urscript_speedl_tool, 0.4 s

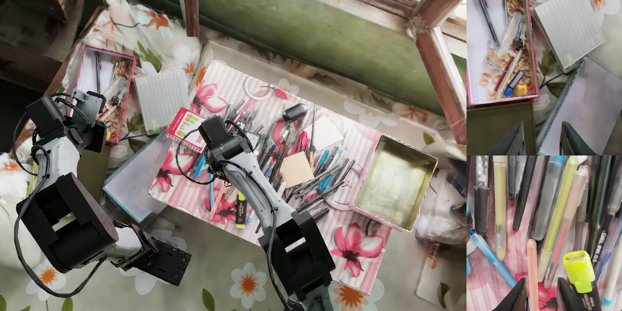R -1 1047 168, 2 100 2, 92 -1 -39, 22. L -341 1009 278, 8 88 46, 97 4 -26, 27. Camera 1126, 0 98 20, 100 0 0

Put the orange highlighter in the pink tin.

speedl(in_tool([-0.005, -0.004, 0.026, -0.01, -0.03, 0.01]), a=5) # right
rq_move(199) # right
speedl(in_tool([-0.188, -0.149, 0.031, 0.30, -0.23, -0.10]), a=5) # left
rq_move(182) # left
